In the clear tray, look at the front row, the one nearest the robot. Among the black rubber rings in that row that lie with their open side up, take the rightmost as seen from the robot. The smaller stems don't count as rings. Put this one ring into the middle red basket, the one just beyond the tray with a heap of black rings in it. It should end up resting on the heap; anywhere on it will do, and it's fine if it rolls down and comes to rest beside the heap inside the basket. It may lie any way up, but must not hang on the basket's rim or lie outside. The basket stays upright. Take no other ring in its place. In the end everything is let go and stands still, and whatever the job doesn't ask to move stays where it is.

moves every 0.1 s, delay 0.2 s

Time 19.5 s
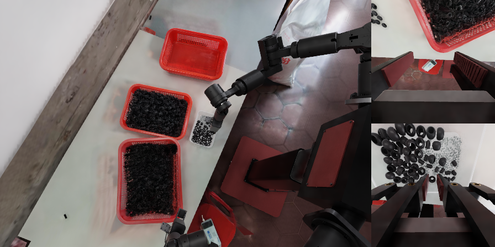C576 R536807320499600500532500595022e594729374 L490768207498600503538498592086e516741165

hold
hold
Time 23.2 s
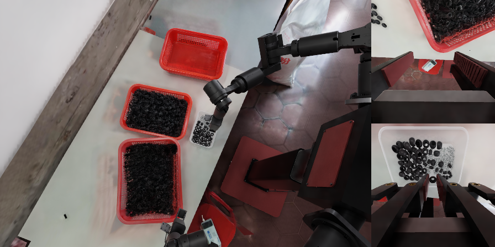C576 R535796319499600500532500595017e591724373 L490768207498600503538498592086e516741165

R465466509503500509500
R472478508502500506500
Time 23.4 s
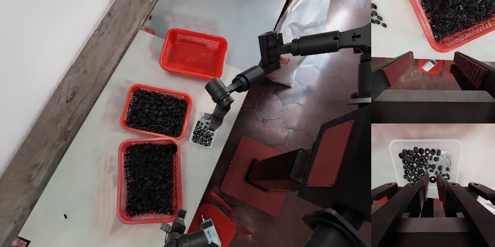C576 R529788321492600502531500595017e589720373 L490768207498600503538498592086e516741165

R483488504501500504500
R487493503
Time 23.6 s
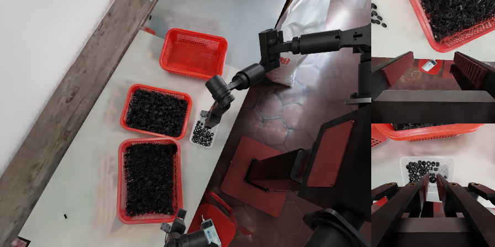C576 R523782322487599504532500595017e587717373 L490768207498600503538498592086e516741165

R487494503501500502500
R487493503501500503500
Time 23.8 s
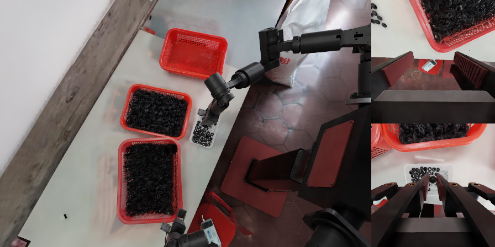C576 R521781323486599504532500595017e587716373 L490768207498600503538498592086e516741165

R486493504501500503500
R487494504
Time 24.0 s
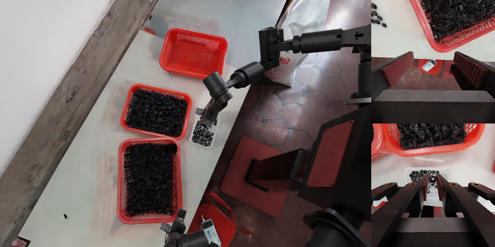C576 R519780324485599505532500595017e586715373 L490768207498600503538498592086e516741165

R488495503501500502500
R487496503501500503500
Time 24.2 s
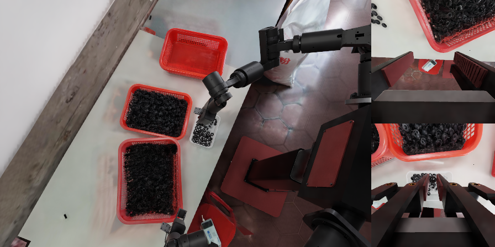C576 R515779324483598506532500595017e585713372 L490768207498600503538498592086e516741165

R486496503501500503500
R486496504501500503500
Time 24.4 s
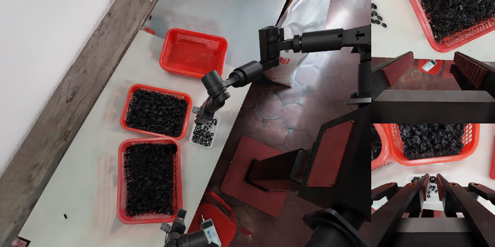C576 R513778325481598506532500595017e585712372 L490768207498600503538498592086e516741165

R486496504
R486496504501500502500
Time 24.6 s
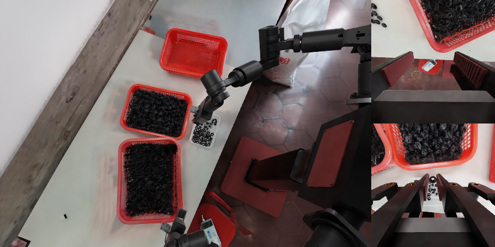C576 R510777326479598507532500595017e585712372 L490768207498600503538498592086e516741165

R487496503501501503500
R487497503
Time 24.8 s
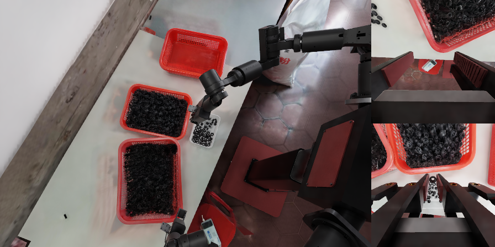C576 R507777327478597508532500595017e584711372 L490768207498600503538498592086e516741165

R487498504501500502500
R486499504501500503500e500500495
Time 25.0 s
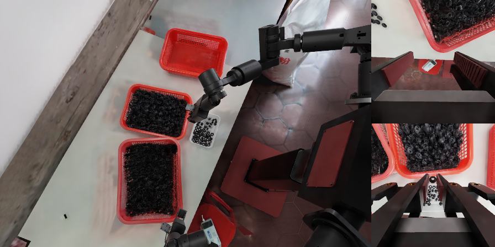C576 R505776328476597508532500595017e584710371 L490768207498600503538498592086e516741165

R486499503501500503500e500501495
R486499503500500502500
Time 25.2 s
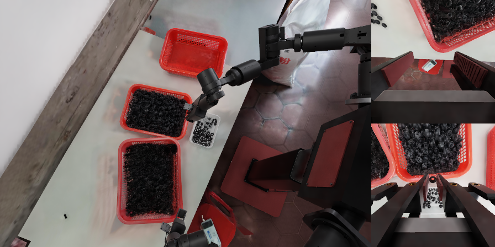C576 R502776329474596509532500595017e584709371 L490768207498600503538498592086e516741165

R486499504501500502500
R486498503501500503500
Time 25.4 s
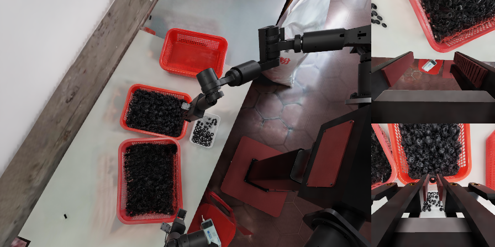C576 R499776329472596510532500595017e584709370 L490768207498600503538498592086e516741165

R487499503
R487501504501500502500
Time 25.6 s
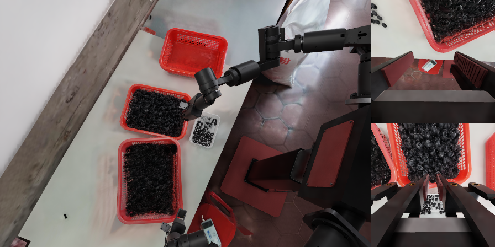C576 R495775330470595510532500595017e583708369 L490768207498600503538498592086e516741165

R486502504501500503500
R486502503
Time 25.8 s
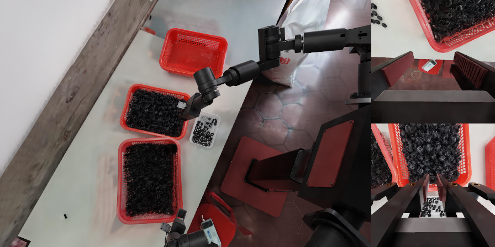C576 R493776331469595511532500595017e583708369 L490768207498600503538498592086e516741165

R486502503501500502500
R486501503501500503500
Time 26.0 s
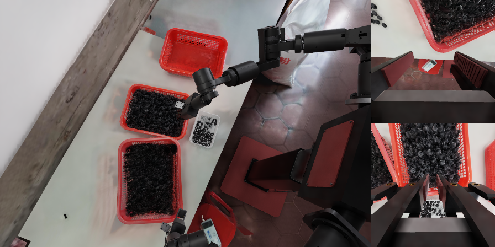C576 R490776332468594511532500595017e583707368 L490768207498600503538498592086e516741165

R488501503
R488503504501500502500
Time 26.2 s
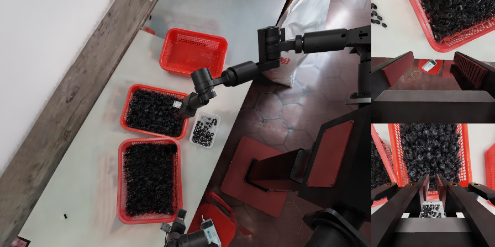C576 R487776332466593512532500595017e583706367 L490768207498600503538498592086e516741165

R488504503501501503500
R489505502
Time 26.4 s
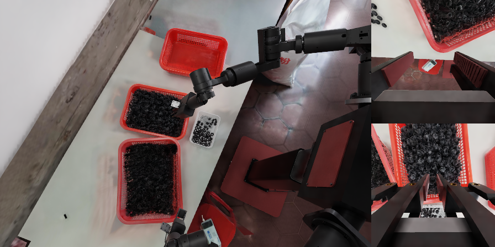C576 R485777333465593512532500595017e583706367 L490768207498600503538498592086e516741165

R490505502501500502500
R491505503
